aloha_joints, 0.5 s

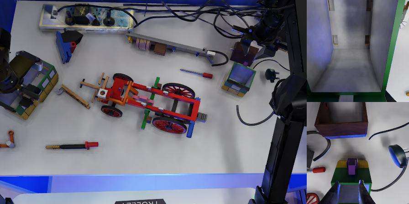R joints -5 136 137 -92 -2 22, 447 -339 111, -6 3 -100, -46 -89 0, 28. L joints 3 105 77 -60 0 32, 341 325 63, 0 0 -100, -48 -88 0, 70. Camera -4 10 856, 38 -7 -92, -4 -100 6
[0.057, 1.828, 1.341, -1.039, 0.001, 0.565, 0.79, -0.092, 2.371, 2.385, -1.606, -0.033, 0.382, 0.32]

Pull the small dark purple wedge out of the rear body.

[0.056, 1.803, 1.403, -1.122, 0.001, 0.565, 0.33, -0.092, 2.371, 2.385, -1.606, -0.033, 0.382, 0.32]
